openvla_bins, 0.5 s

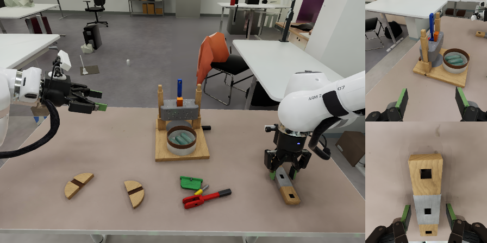R 334 184 669, -2 92 38, 100 0 4, 59. L -253 -65 640, 78 11 61, 47 55 -69, 81. Camera 563, 3 -79 -61

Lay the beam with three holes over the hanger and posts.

128 129 128 127 128 128 42 128 128 128 128 128 128 255
